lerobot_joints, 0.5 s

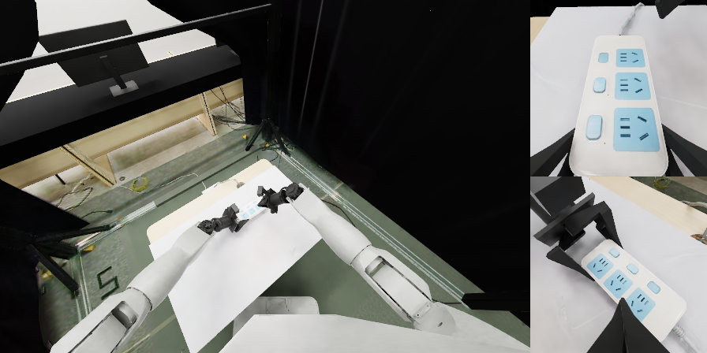R joints -22 -14 43 68 5 -16 53, 548 90 104, 5 75 -66, 99 -12 -7, 0. L joints 7 37 -40 -71 22 -5 27, 526 180 29, 52 -68 -52, -79 -61 0, 71. Torso joints -205. Base. Camera 161 61 903, 57 0 -82, 0 -100 -1
{"right_j1.pos": -21.7, "right_j2.pos": -14.2, "right_j3.pos": 42.8, "right_j4.pos": 67.9, "right_j5.pos": 5.1, "right_j6.pos": -15.9, "right_j7.pos": 52.9, "right_grip.pos": 0, "left_j1.pos": 6.7, "left_j2.pos": 36.7, "left_j3.pos": -39.7, "left_j4.pos": -70.9, "left_j5.pos": 22.4, "left_j6.pos": -4.9, "left_j7.pos": 27.1, "left_grip.pos": 78, "t1.pos": -205.0, "forward.pos": 0.0, "left.pos": 0.0, "turn_left.pos": 0.0}

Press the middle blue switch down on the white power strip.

{"right_j1.pos": -25.8, "right_j2.pos": -9.0, "right_j3.pos": 45.9, "right_j4.pos": 58.6, "right_j5.pos": 6.1, "right_j6.pos": -10.9, "right_j7.pos": 55.2, "right_grip.pos": 0, "left_j1.pos": 4.0, "left_j2.pos": 38.5, "left_j3.pos": -39.3, "left_j4.pos": -72.2, "left_j5.pos": 22.8, "left_j6.pos": -6.6, "left_j7.pos": 26.8, "left_grip.pos": 33, "t1.pos": -205.0, "forward.pos": -0.1, "left.pos": 0.1, "turn_left.pos": 0.0}
